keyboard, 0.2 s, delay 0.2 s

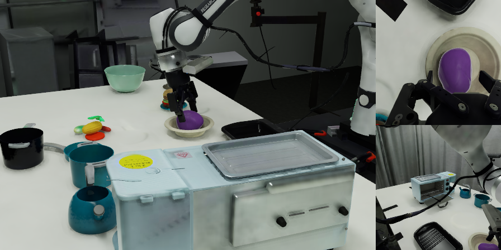R 4 534 1445, 27 96 -10, -44 3 -90, 88. Camera 578, 0 36 93, 100 0 0

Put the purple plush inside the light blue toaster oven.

-
